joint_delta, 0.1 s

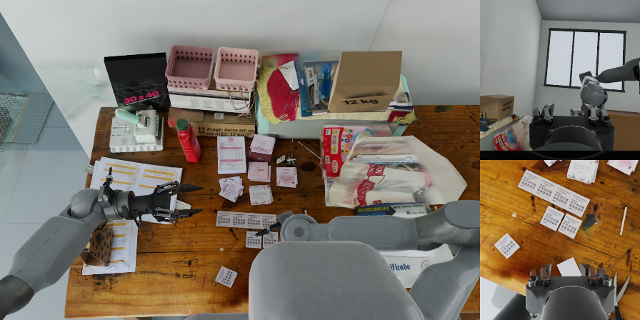R joints 18 46 -78 122 145 -25 68, 313 -88 93, 8 6 -100, 39 -92 -3, 59. L joints 16 -17 38 -94 -83 -21 70, 389 140 374, 3 -99 17, -100 -1 8, 61. Camera -20 52 1297, 49 -1 -87, -1 -100 1

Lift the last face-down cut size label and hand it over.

R510454460542428460459501 L500500500500500500500501
